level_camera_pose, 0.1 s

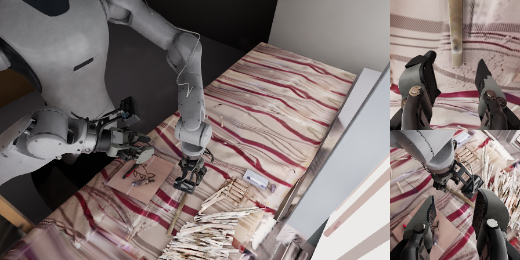R -125 544 437, 82 51 25, 27 3 -96, 45. L -9 820 509, -2 100 -6, -93 0 37, 44. Camera 859, 0 74 68, 100 0 0
R469636359582551525527503404045 L498705377498600494407500537044

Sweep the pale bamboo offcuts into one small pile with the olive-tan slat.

R469636359582551525527503404046 L497706377498600494407500537045
